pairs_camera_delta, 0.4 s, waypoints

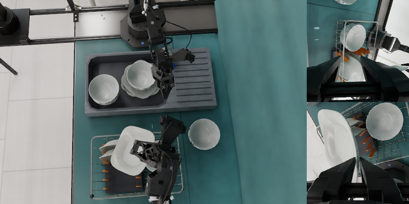R -13 174 950, -26 14 96, 90 40 19, 3. L 43 -30 1069, 16 86 49, 19 46 -87, 33. Camera 1275, 0 -29 -96

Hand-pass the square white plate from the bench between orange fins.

R: position x=-40 y=+17 z=-17 rotation rx=-1.4 ry=+6.1 rz=-48.1 grip=-3 | L: position x=+66 y=+53 z=+51 rotation rx=+15.4 ry=-11.1 rz=-16.4 grip=+1
